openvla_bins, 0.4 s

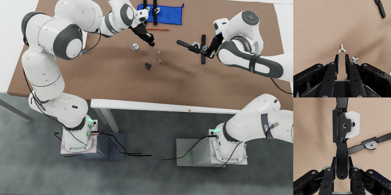R 321 -236 1138, -20 19 96, 44 -86 26, 24. L 30 -312 1256, 54 50 68, 57 37 -73, 16. Camera 1114, 1 -37 -93

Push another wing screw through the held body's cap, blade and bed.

129 123 129 105 118 115 0 142 137 124 147 79 149 47
